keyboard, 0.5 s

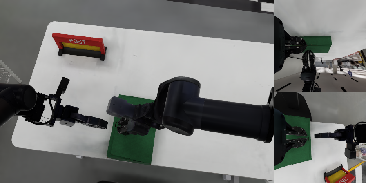R -55 836 199, -47 88 8, 20 2 98, 6. L -124 849 207, 89 43 -16, 42 -90 -6, 0. Camera 926, 0 93 37, 100 0 0

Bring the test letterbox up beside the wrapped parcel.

R> d6 f2 s31 k5 e19 l4 z14 L> a24 r16 w67 k5 q18 j6 z10
